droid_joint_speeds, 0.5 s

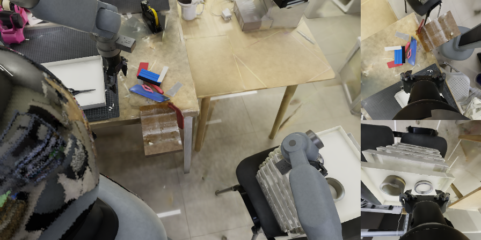R joints -27 46 -24 85 -75 18 -68, 601 -377 6, 48 -31 -82, 55 84 1, 100. L joints 119 57 -34 -88 -68 13 42, 473 375 102, -1 0 -100, -98 -21 1, 90. Camera 9 -168 950, 45 26 -86, 51 -86 0

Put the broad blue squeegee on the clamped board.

[0.03, -0.04, 0.04, 0.12, 0.07, 0.03, -0.11, 0.00, 0.00, 0.00, 0.00, 0.00, 0.00, 0.00, 0.00, 0.12]
